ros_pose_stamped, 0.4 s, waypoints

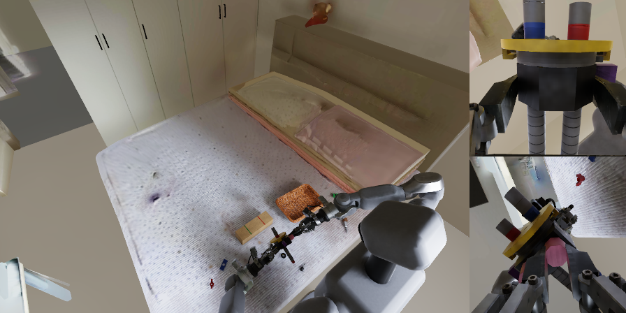R 322 -23 366, 20 89 -40, -25 -35 -90, 20. L 323 46 353, -2 -89 45, -41 42 81, 64. Camera 41 520 1495, 56 -40 -73, -58 -81 0
right_pose: {position: {x: 0.3216, y: -0.0228, z: 0.3661}, orientation: {x: -0.821, y: 0.161, z: -0.012, w: 0.547}}
right_gripper: {position: 0.0203}
left_pose: {position: {x: 0.3231, y: 0.0464, z: 0.3529}, orientation: {x: 0.509, y: -0.119, z: 0.171, w: 0.835}}
left_gripper: {position: 0.0640}

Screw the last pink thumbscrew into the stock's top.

right_pose: {position: {x: 0.3216, y: -0.0227, z: 0.3651}, orientation: {x: -0.821, y: 0.161, z: -0.012, w: 0.547}}
right_gripper: {position: 0.0334}
left_pose: {position: {x: 0.3236, y: 0.0467, z: 0.3544}, orientation: {x: 0.506, y: -0.119, z: 0.171, w: 0.837}}
left_gripper: {position: 0.0445}
